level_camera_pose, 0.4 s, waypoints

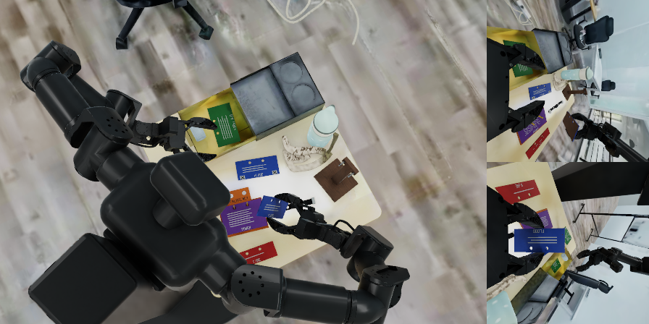R 93 1810 224, -74 52 43, 34 -26 90, 64. L -87 1796 425, 90 44 -2, -1 -2 -100, 81. Camera 1981, 0 98 20, 100 0 0
R523953306426552543534474590064 L478949356590544498499498400081

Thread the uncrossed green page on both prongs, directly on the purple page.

R530956296438570534521473594052 L476948356582555517521498402088
